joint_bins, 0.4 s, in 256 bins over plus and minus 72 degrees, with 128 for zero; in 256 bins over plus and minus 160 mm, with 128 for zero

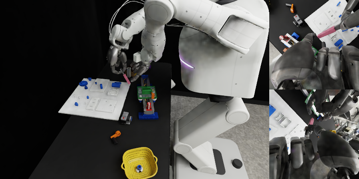R joints 114 -4 -39 64 -52 35 -10, 477 34 224, -41 -9 -91, -87 -25 42, 4, tips -39 -88 191, -39 -98 191, -24 -78 97, -5 -82 91, 16 -87 80. L joints 123 -1 -53 103 -121 21 -11, 420 33 180, 64 46 -62, 25 -88 -40, 38, tips -48 71 198, -46 117 198, -25 77 99, -5 79 94, 14 83 85. Camera 247 833 733, 15 -78 -61, -98 -19 0

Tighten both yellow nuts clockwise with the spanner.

128 128 128 128 128 128 128 0 128 128 128 128 128 128 128 128 128 128 128 128 128 128 128 120 124 129 120 118 128 132 0 133 137 124 132 117 124 128 128 128 128 128 128 128 128 128
